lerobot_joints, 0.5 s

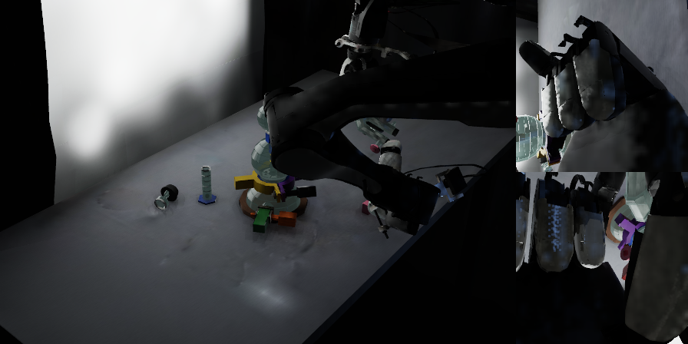R joints -6 -72 68 -2 -80 1, 315 -80 169, -49 74 -47, -42 28 87, 15, tips 44 94 67, 45 52 72, 27 74 5, 40 74 -9, 51 73 -27. L joints 64 -80 37 130 46 146, 266 -40 138, 85 -35 40, 27 -36 -89, 30, tips 36 -101 69, 35 -45 71, 12 -75 5, 24 -76 -10, 38 -77 -26. Camera -248 942 737, 56 -66 -51, -76 -65 0
{"right_j1.pos": -5.8, "right_j2.pos": -72.3, "right_j3.pos": 67.9, "right_j4.pos": -2.4, "right_j5.pos": -79.8, "right_j6.pos": 1.2, "right_grip.pos": 16, "right_thumb_x.pos": 43.5, "right_thumb_y.pos": 93.9, "right_thumb_z.pos": 66.8, "right_index_x.pos": 45.4, "right_index_y.pos": 52.2, "right_index_z.pos": 71.6, "right_middle_x.pos": 26.9, "right_middle_y.pos": 74.4, "right_middle_z.pos": 4.5, "right_ring_x.pos": 40.3, "right_ring_y.pos": 74.3, "right_ring_z.pos": -8.8, "right_little_x.pos": 51.3, "right_little_y.pos": 72.9, "right_little_z.pos": -27.1, "left_j1.pos": 63.7, "left_j2.pos": -80.2, "left_j3.pos": 36.8, "left_j4.pos": 129.6, "left_j5.pos": 45.6, "left_j6.pos": 146.3, "left_grip.pos": 31, "left_thumb_x.pos": 35.5, "left_thumb_y.pos": -100.6, "left_thumb_z.pos": 69.1, "left_index_x.pos": 35.0, "left_index_y.pos": -44.9, "left_index_z.pos": 70.9, "left_middle_x.pos": 12.3, "left_middle_y.pos": -74.6, "left_middle_z.pos": 4.9, "left_ring_x.pos": 24.2, "left_ring_y.pos": -76.4, "left_ring_z.pos": -9.7, "left_little_x.pos": 38.0, "left_little_y.pos": -77.5, "left_little_z.pos": -25.8}

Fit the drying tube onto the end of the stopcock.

{"right_j1.pos": -5.8, "right_j2.pos": -72.3, "right_j3.pos": 67.9, "right_j4.pos": -2.4, "right_j5.pos": -79.8, "right_j6.pos": 1.2, "right_grip.pos": 0, "right_thumb_x.pos": 43.6, "right_thumb_y.pos": 93.8, "right_thumb_z.pos": 66.8, "right_index_x.pos": 45.4, "right_index_y.pos": 52.2, "right_index_z.pos": 71.6, "right_middle_x.pos": 26.8, "right_middle_y.pos": 74.4, "right_middle_z.pos": 4.5, "right_ring_x.pos": 40.3, "right_ring_y.pos": 74.3, "right_ring_z.pos": -8.9, "right_little_x.pos": 51.3, "right_little_y.pos": 72.9, "right_little_z.pos": -27.1, "left_j1.pos": 59.1, "left_j2.pos": -80.9, "left_j3.pos": 38.8, "left_j4.pos": 126.0, "left_j5.pos": 43.8, "left_j6.pos": 149.1, "left_grip.pos": 29, "left_thumb_x.pos": 35.5, "left_thumb_y.pos": -100.6, "left_thumb_z.pos": 69.1, "left_index_x.pos": 35.0, "left_index_y.pos": -45.1, "left_index_z.pos": 70.8, "left_middle_x.pos": 12.3, "left_middle_y.pos": -74.6, "left_middle_z.pos": 4.9, "left_ring_x.pos": 24.2, "left_ring_y.pos": -76.4, "left_ring_z.pos": -9.7, "left_little_x.pos": 37.9, "left_little_y.pos": -77.4, "left_little_z.pos": -25.9}
